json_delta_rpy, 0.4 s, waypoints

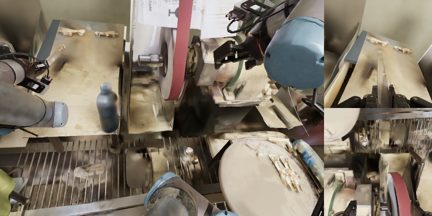R 373 -279 424, 48 2 -88, -2 100 1, 88. L 631 321 177, 83 -12 -54, 7 -95 31, 21. Camera -6 5 722, 60 -20 -77, -12 -98 15

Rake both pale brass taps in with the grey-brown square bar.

{"left": {"position": {"x": 115.3, "y": -3.5, "z": 11.4}, "rotation": {"roll": -13.4, "pitch": 5.5, "yaw": 9.0}, "grip": 0.00}}
